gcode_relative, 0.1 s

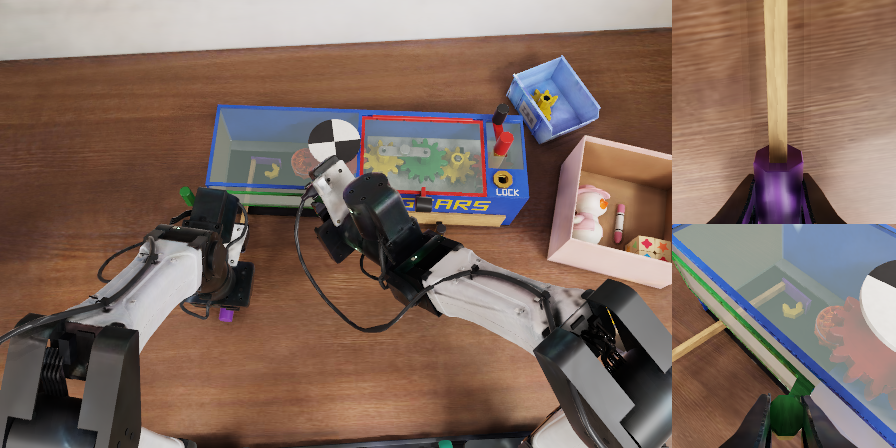R 365 38 125, 63 53 -57, 64 -77 0, 16. L 262 193 29, 5 -1 -100, -15 -99 0, 20. Camera 28 23 885, 37 -1 -93, -5 -100 -1

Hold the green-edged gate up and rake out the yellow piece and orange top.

T1 G91 G1 X0.0 Y0.0 Z0.0 A0.0 B0.0 C0.0 S11.0
T2 G91 G1 X-9.1 Y5.9 Z-1.1 A0.0 B-0.2 C-1.1 S7.8
